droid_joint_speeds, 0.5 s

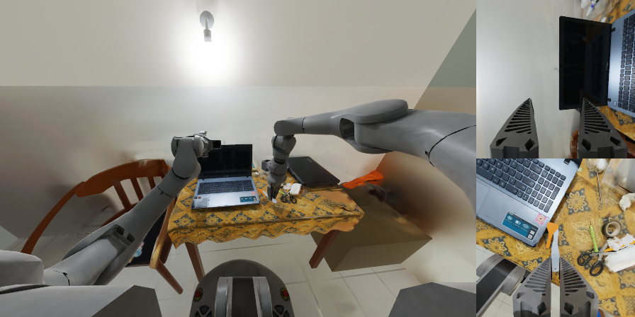R joints 26 -23 -116 -62 107 -73 -1, 415 -171 65, 0 0 -100, 56 -83 0, 19. L joints 45 28 30 -121 82 42 -69, 572 202 319, 92 8 -38, -37 -3 -93, 120. Base. Camera -120 24 622, 87 -1 -50, -1 -100 0

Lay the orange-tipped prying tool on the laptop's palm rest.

[0.16, 0.27, -0.37, -0.11, -0.79, 0.36, 1.00, 0.87, 0.00, 0.00, 0.00, 0.00, 0.00, 0.00, 0.00, 0.01, 0.000, 0.000, 0.000]
